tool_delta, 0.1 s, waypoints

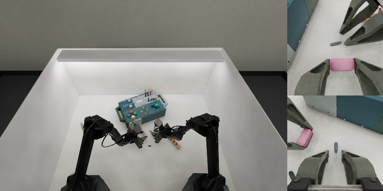R 80 949 499, -54 71 45, 64 1 77, 23. L 10 934 472, 67 57 48, 58 -1 -81, 36. Camera 975, 1 74 67, 100 -1 0

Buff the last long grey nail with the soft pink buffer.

R499500501500500500501 L503497499501501499464
